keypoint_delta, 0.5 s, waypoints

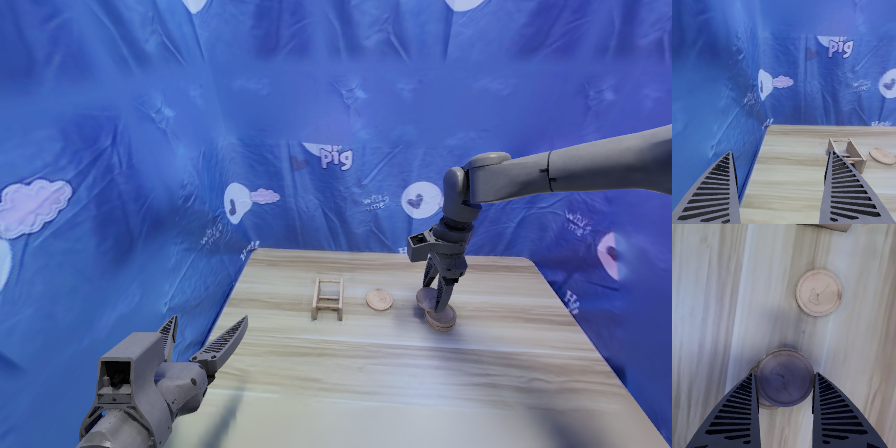R 259 584 483, 0 100 0, -10 0 100, 74. L -234 434 299, 0 35 94, 100 1 0, 119. Base. Camera 660, 0 58 81, 100 0 0

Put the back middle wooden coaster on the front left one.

R514509485500499507501499492 L500500500 B500500500
